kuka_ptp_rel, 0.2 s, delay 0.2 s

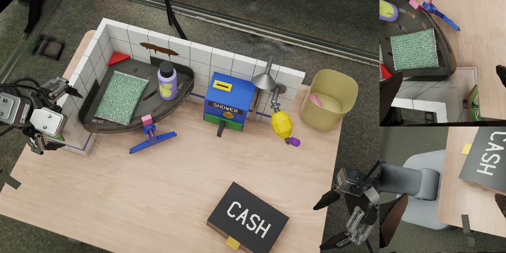R joints 49 48 -113 93 72 -10 -68, 311 -108 198, -51 50 -71, 85 16 -50, 99. L joints -46 19 76 -115 -9 -3 69, 350 422 253, 38 -24 -89, -92 4 -40, 100. Camera 83 78 994, 41 14 -90, 32 -95 0

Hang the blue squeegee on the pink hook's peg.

R: GRIP(100.4)
L: PTP_REL {A1 1.55, A2 2.28, A3 -0.71, A4 6.80, A5 -9.87, A6 1.34, A7 0.61}
L: GRIP(100.3)
